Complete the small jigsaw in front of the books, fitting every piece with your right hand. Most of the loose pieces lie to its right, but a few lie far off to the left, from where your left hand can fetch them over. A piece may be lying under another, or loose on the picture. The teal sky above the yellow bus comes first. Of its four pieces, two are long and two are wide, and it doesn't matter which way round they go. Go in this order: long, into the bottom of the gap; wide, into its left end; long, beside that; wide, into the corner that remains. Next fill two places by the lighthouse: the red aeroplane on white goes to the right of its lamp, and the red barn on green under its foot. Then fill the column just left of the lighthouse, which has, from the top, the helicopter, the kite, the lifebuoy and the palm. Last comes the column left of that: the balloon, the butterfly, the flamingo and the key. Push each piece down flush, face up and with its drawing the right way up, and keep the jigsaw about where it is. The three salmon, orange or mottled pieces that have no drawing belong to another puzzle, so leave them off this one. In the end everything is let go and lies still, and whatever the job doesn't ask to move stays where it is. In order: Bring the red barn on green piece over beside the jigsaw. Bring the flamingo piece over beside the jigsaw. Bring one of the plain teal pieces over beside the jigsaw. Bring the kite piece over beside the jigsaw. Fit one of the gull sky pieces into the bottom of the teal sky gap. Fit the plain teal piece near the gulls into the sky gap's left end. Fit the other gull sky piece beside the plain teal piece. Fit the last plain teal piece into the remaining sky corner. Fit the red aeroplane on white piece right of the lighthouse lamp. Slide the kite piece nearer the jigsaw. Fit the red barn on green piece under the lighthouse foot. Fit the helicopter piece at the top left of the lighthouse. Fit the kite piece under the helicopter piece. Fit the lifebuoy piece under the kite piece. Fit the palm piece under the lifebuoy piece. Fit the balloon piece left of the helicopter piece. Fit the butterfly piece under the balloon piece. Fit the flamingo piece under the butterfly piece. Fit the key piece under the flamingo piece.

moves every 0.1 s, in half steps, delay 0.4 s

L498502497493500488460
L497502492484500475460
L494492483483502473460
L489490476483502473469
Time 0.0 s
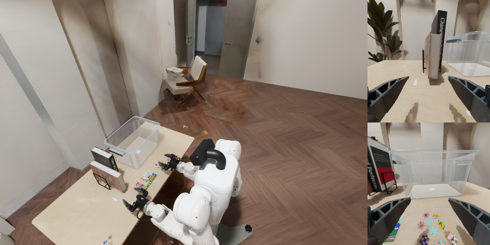C538 R457769481414509550551504586086e581749410 L413771405418511555555496583085e530749325

L485490469483502473481
L481488467484504475493
L479492459482504476500
L477494453481504474500
L475496449481504474500
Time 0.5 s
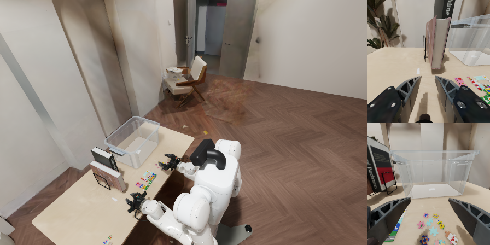C538 R457769481414509550551504586086e581749410 L413774401425539553555495583026e527749324

L472496444480506475500
L473502442480506475500
L477518427469510470500e316380330
L478528412463512464500e323358354
L472530399459510462500e333342386
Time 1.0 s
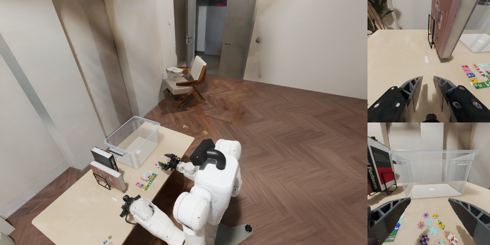C538 R457769481414509550551504586086e581749410 L409774391440565547557493582022e512749320

L465528392459508465500e353338418
L461524397462508470500e380346453
L461520416469508477500
L476522440473508477500
L474520441472508478500
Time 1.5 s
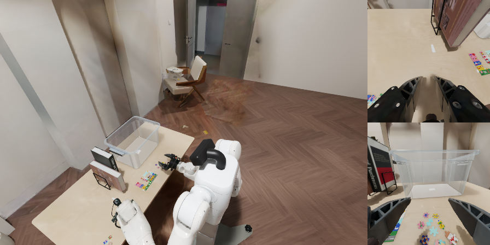C538 R457769481414509550551504586086e581749410 L406777381458581541562492578022e484732296

L475516445473510479500e430398542
L477510453479506485500e449422535
L474508448477506486500e449420547
L477506456477506486500
L479504466479506490500
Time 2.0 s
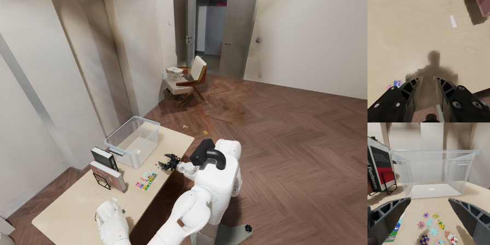C538 R457769481414509550551504586086e581749410 L401784363485597519568496573022e459700293

L479502471488508496500
L489504479494510499500
L494506483497508499500
L494506490499508498500e490478518
L493506488498508497500e489474524
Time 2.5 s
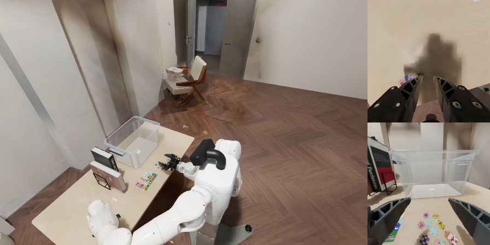C538 R457769481414509550551504586086e581749410 L398787354498600504572499569022e449685304

L489504483496510498500
L493502488497506499500
L497500495
Le497490507
Le497490507
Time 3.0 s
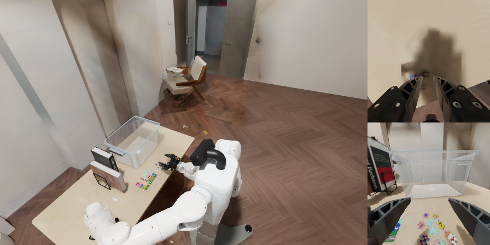C538 R457769481414509550551504586086e581749410 L396789350501600502578498563022e447681308

hold
hold
hold
hold
hold
